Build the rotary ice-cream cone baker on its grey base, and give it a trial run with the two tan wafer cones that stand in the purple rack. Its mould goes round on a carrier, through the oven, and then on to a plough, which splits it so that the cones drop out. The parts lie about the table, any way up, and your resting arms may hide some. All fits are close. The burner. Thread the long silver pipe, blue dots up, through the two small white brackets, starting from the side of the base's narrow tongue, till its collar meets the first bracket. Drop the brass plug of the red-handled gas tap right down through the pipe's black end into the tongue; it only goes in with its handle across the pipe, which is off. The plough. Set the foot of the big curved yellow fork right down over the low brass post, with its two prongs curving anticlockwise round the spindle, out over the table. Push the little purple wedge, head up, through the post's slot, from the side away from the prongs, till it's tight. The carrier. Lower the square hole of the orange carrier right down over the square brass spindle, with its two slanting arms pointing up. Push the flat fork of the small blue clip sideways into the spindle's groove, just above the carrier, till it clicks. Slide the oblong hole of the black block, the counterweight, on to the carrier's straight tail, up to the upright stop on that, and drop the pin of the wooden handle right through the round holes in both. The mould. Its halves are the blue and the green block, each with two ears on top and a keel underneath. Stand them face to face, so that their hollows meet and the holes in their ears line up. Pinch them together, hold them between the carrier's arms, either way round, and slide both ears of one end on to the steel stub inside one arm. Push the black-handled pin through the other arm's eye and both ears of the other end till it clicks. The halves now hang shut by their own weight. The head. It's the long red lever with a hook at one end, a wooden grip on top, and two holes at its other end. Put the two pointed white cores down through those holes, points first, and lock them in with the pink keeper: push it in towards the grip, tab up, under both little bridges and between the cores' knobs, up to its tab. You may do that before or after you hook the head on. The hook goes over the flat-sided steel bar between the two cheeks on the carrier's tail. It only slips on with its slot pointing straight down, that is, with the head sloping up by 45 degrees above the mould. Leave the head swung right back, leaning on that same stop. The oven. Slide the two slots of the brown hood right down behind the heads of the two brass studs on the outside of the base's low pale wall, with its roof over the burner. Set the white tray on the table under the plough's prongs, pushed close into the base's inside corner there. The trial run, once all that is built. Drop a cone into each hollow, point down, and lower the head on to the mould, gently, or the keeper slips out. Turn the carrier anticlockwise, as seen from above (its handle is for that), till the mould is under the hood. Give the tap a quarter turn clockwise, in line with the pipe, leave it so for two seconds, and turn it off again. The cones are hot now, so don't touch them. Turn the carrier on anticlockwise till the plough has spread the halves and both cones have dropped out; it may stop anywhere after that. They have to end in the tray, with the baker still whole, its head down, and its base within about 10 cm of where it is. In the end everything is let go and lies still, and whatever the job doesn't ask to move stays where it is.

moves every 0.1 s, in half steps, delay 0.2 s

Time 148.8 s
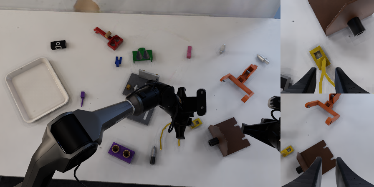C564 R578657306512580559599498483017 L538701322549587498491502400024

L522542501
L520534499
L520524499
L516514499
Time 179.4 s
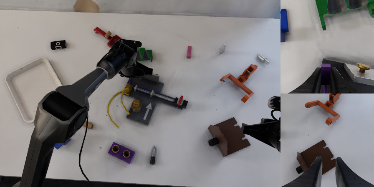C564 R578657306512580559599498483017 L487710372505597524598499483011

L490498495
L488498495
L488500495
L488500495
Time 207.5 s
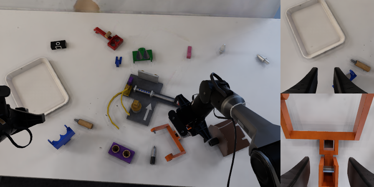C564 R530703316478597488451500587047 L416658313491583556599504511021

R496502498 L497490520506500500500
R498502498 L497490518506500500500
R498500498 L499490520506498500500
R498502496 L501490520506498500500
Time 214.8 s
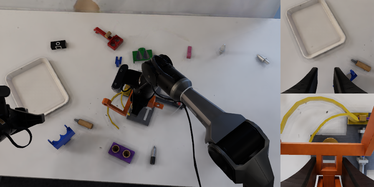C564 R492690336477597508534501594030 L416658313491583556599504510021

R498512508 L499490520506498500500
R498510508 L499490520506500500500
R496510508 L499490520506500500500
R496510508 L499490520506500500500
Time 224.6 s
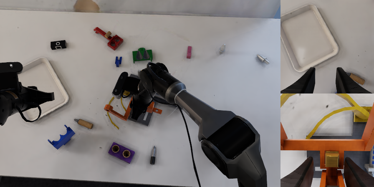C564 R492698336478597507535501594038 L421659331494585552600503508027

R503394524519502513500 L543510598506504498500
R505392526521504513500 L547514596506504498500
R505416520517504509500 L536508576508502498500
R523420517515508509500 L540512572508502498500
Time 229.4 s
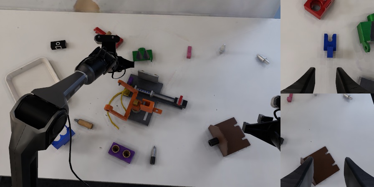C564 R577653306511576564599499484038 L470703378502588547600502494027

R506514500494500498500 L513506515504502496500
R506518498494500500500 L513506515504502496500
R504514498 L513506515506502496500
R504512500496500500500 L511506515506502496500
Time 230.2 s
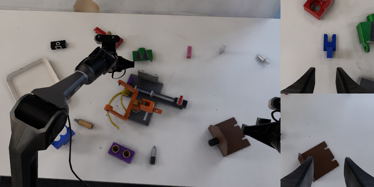C564 R577657306511579561599499484038 L470703379502588547600502494027

R504500500 L511506515
R504500500 L511506515506500496500
R504498502 L511506515506500496500
R504498502 L513506515504500496500
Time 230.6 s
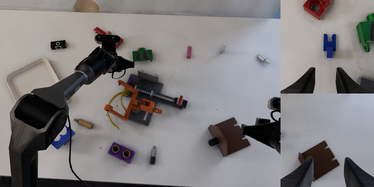C564 R577657306511579560599499484038 L470703379502588547600502493027

R504498502 L513508515504500496500
R504498502 L511506515504500496500
R504498502 L511506515504500496500
R504498502 L511506515504500496500
R504498502 L513506515506500496500
L513506515506500496500
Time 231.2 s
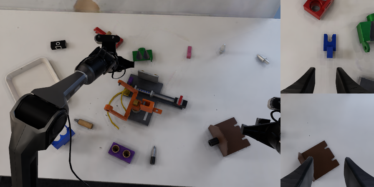C564 R577657306511579560599499484038 L470703379502588547600502493027

L511504513
L509504514
L509504514
L509504514
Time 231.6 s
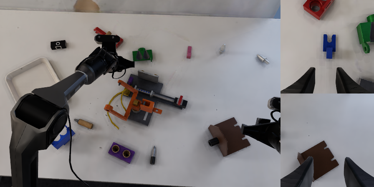C564 R577657306511579560599498484038 L470703379502588548600501494027

L509504514
L509504514
L509502514
L509502514
L507502510
L507500510
L507500510
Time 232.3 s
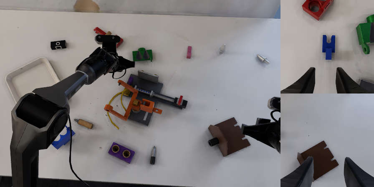C564 R577657306511579560599498484038 L471704379502588548600501494027

L504500508
L504500508
L506500508
L506500508
L504500508
L504500508
L504500508
L504500508
L507514518
L507530526
L507540528
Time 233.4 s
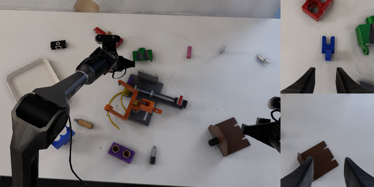C564 R577657306511579560599498484038 L471704380503587549600500494027

L503542528
L501534526
L501524522
L501514516
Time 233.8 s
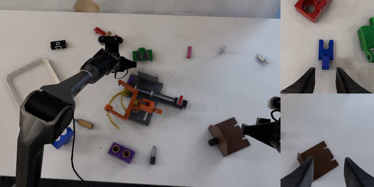C564 R577657306511579560599498484038 L472711384503587548600500493027

L503508514
L503504510502500500472
L500502508502502500472
L500500506500500500487
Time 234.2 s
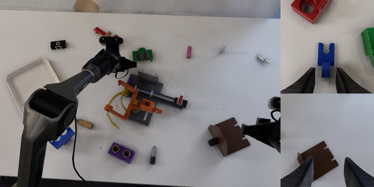C564 R577657306511579560599498484038 L472713385503587549600500493013

L500500504500500500491
L500500504500500500491
L500500500500500500491
L498476500
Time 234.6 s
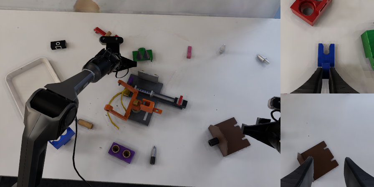C564 R577657306511579560599498484038 L472713386503587549600500493009

L498454500
L498444500
L500440502
L502458500
L500476498
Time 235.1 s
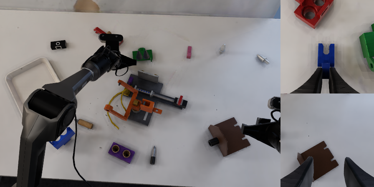C564 R577657306511579560599498484038 L472708386503587549600501493009

L500486498
L500488498
L500488500
L500488500
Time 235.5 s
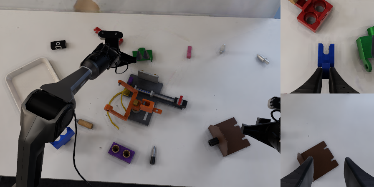C564 R577657306511579560599498484038 L472706386502587549600501493009

L500486500
L500486500
L500486500
L500486500
L500486500
L500488500
L500492500
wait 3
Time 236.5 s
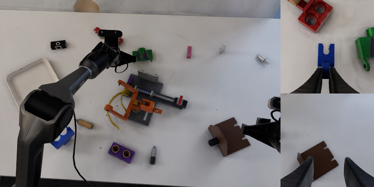C564 R577657306511579560599498484038 L472705386503587549600501493009

L514484491502502498491
L525466481504504498491
L540450456506506496491
L557444433506510496491
L558454421504512496491
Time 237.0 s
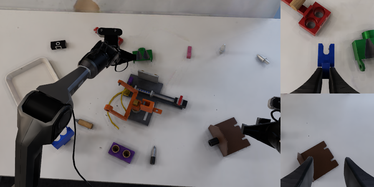C564 R577657306511579560599498484038 L474699384505586551600499492009

L552462421504512498491
L542470428504510498491
L536474426504510498491
L534476424504512498491
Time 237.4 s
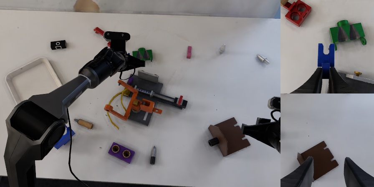C564 R577657306511579560599498484038 L483690372510585552599497487009

L534476424504512498491
L530478420504512498491
L528480418504512498491
L524482419504512498491
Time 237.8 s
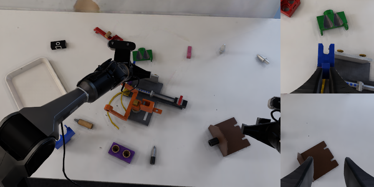C564 R577657306511579560599498484038 L487685359514584553598496481009

L520488415504512496491
L515492413504514496491
L511494413502514498491
L504508416500514500491
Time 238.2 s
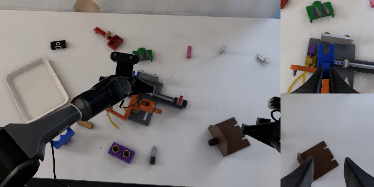C564 R577657306511579560599498484038 L490681345518582554597494476009

L496520416498512502491
L492530416496512504491
L484546425492510508491
L481552437493510510491
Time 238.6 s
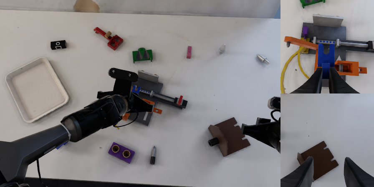C564 R577657306511579560599498484038 L489682332521583551595494470009

L479554449493508512491
L484546459493508510491
L493540478494506506491
L500536494498506504491
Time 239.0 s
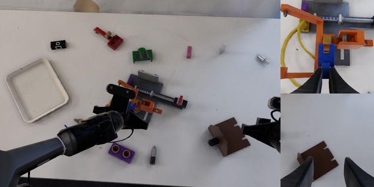C564 R577657306511579560599498484038 L485689323518587547594499467009

L504536502
L502536504498504504491
L500534504496502504491
L500530506
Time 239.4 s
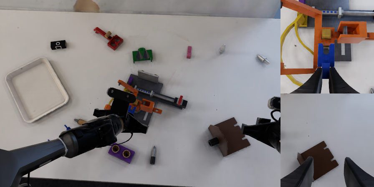C564 R577657306511579560599498484038 L486692323519587546594499465009

L503528510
L504524508
L507520510
L509518510
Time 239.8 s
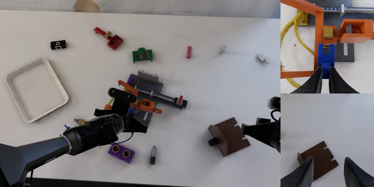C564 R577657306511579560599498484038 L485695324517588545594499466009

L508516508
L506514504
L504512502
L504512502
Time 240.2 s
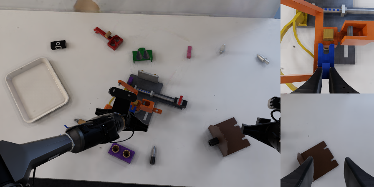C564 R577657306511579560599498484038 L486695325517588545594499466009

L504512502
L504512502
L504512502
L504512502
L504508502
L502504502
hold
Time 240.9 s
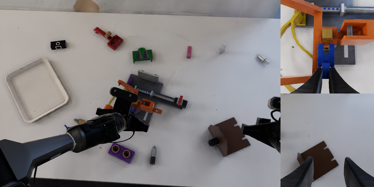C564 R577657306511579560599498484038 L486697325517588545594500465009

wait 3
L502500502502498500491
L504500504
L504500504502496500491
L504502502
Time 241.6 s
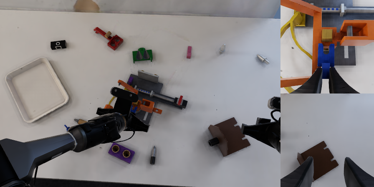C564 R577657306511579560599498484038 L486697326517587545594500465009

L502506500
L502504500
L504502502
L504500504
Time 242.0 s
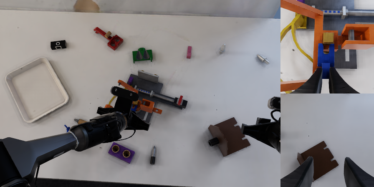C564 R577657306511579560599498484038 L486697327516587546594501466009

L504500504
L502500504
L502500504
L502500504
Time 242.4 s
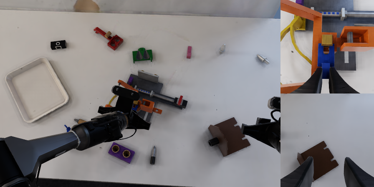C564 R577657306511579560599498484038 L487697327516587546594501466009

L502500504
L502500504
L504500506
hold
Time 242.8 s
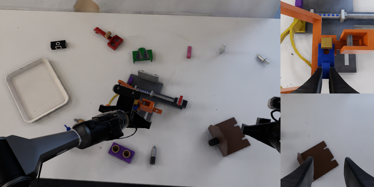C564 R577657306511579560599498484038 L488697328516587547594501465009

hold
hold
hold
L502500504500498498491
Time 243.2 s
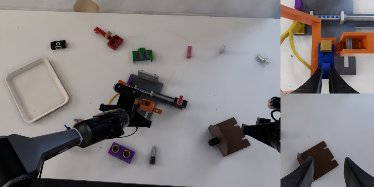C564 R577657306511579560599498484038 L488697329516587547594501465009

L503500510502498498491
L502500508
L505500510
L505500514
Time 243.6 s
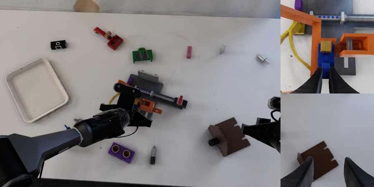C564 R577657306511579560599498484038 L488697330517587546594500466009

L503500512
L502500506
hold
hold
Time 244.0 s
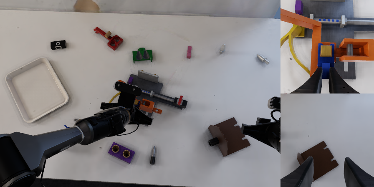C564 R577657306511579560599498484038 L489697331517587547594500467009

L500500502502500500514
L500500504502500500509
L500500502502502500505
hold
hold
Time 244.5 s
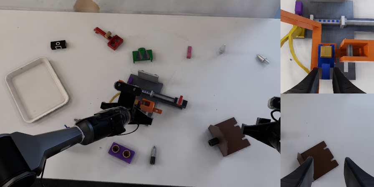C564 R577657306511579560599498484038 L489697331517587547594500467018

hold
L493482488
L489462477
L484438499502494500500
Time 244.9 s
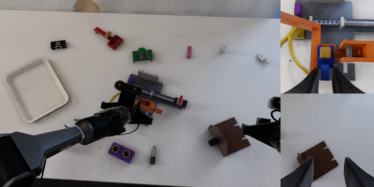C564 R577657306511579560599498484038 L489697331517586548594500466018

L483426523502490498500
L481440551502486498500
L476456569502486496500
L472472576502486498500
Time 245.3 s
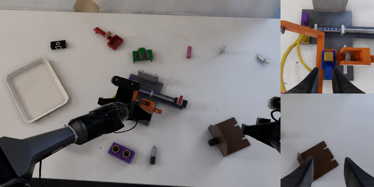C564 R577657306511579560599498484038 L488687335517585550595499470018

L466490574498486502540
L462502572496486502540
L458506570494486504540
L454510569494486504526
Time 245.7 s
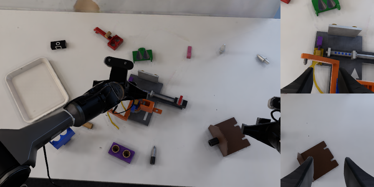C564 R577657306511579560599498484038 L483683349514584553597499477051

L451512567494486504513
L449512565494486502500
L447514563494488502500
L445514561494488502500
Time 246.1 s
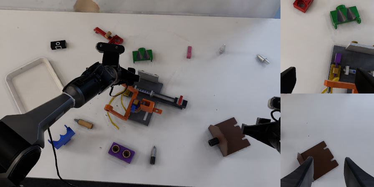C564 R577657306511579560599498484038 L475684361508585553599500485077

L443514559496488502500
L439514555496488500500
L437514553494488500500
L437514553494490500500
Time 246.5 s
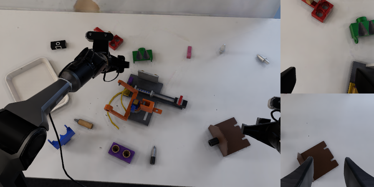C564 R577657306511579560599498484038 L465687373503585552600501492077

L437514549494490500500
L434516546496490500500
L434516544496490500500
L432516542496490500500
